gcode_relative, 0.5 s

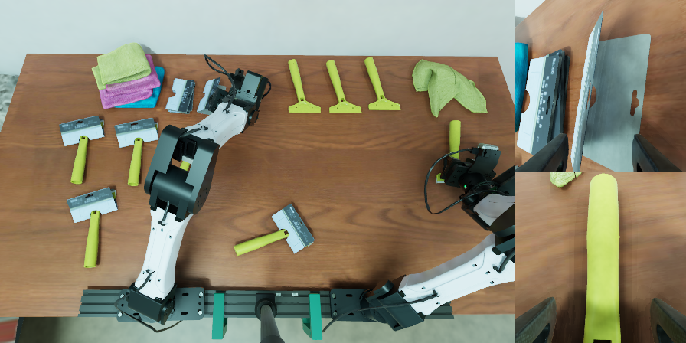R 382 -554 21, 83 -15 -53, -18 -98 0, 60. L 553 144 46, 61 49 -62, -3 -77 -64, 40. Camera 64 34 794, 34 -1 -94, 0 -100 1

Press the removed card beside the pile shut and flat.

T1 G91 G1 X12.9 Y-10.8 Z73.7 A-0.9 B-1.0 C0.2 S66.2
T2 G91 G1 X18.1 Y-7.1 Z-2.5 A-36.8 B-0.2 C0.9 S51.9
